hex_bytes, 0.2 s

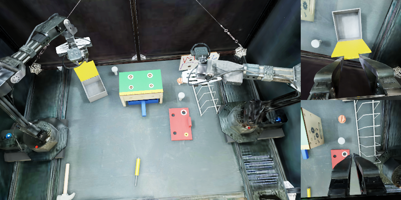R 188 772 440, -1 95 31, 100 -1 6, 0. L -341 804 584, 5 98 -17, -92 -2 -38, 34. Camera 983, -1 91 42, 100 2 0

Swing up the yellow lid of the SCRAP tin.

800800800800800800FFF8077FE7FD7F67EE7FF1E0
